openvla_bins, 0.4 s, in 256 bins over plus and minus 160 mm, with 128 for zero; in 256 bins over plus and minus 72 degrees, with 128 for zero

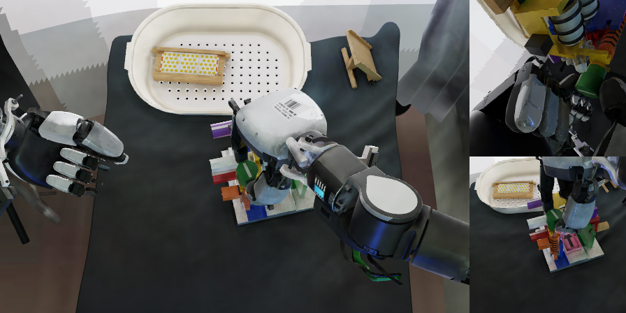R 18 21 716, -48 47 74, 37 87 -31, 27, tips 15 100 80, 16 47 85, 20 76 14, 36 76 4, 53 77 -6. L -153 -3 709, 93 -34 12, 4 44 90, 19, tips 43 -93 60, 38 -47 63, 22 -65 6, 36 -66 -10, 51 -64 -22. Camera 843, -2 -37 -93

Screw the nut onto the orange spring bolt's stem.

127 130 128 129 143 165 0 128 128 128 128 128 128 128 128 128 128 128 128 128 128 128 128 128 128 128 128 128 49 128 128 128 128 128 128 128 128 128 128 128 128 128 128 128
